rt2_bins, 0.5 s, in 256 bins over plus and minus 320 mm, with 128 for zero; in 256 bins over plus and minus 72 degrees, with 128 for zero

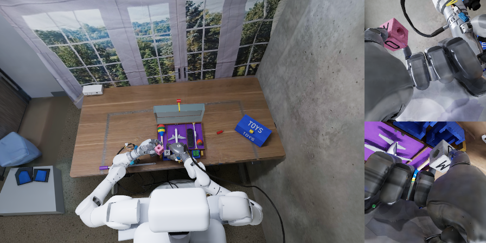R 396 79 83, 11 38 -92, -99 -6 -14, 34, tips -46 -145 242, -43 -188 242, -15 -141 140, 8 -146 132, 23 -149 128. L 332 126 291, -57 -70 44, 72 -68 -15, 33, tips -63 139 232, -63 182 232, -27 144 136, -6 144 133, 13 147 129. Camera -112 -8 1353, 51 0 -86, 0 -100 0

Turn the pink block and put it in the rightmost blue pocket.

0 128 128 128 128 128 128 255 128 128 128 128 128 128 128 128 128 128 128 128 128 128 128 128 128 128 128 128 128 255 128 128 128 128 128 128 128 128 128 128 128 128 128 128 128
